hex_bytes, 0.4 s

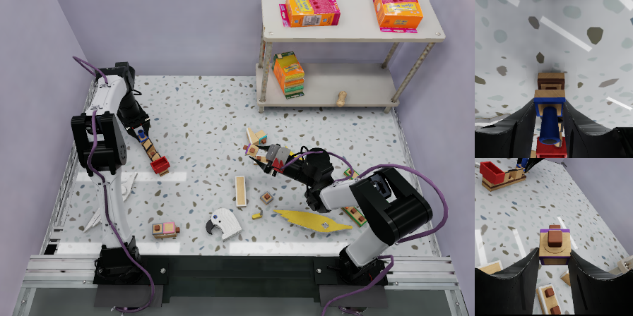R 56 815 482, -89 0 45, 41 -45 79, 31. L -317 917 604, -1 100 0, 84 1 55, 31. Camera 961, 0 87 49, 100 -1 0

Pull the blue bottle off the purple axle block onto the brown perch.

800800800800800800FFF7FF802809800800800FFF
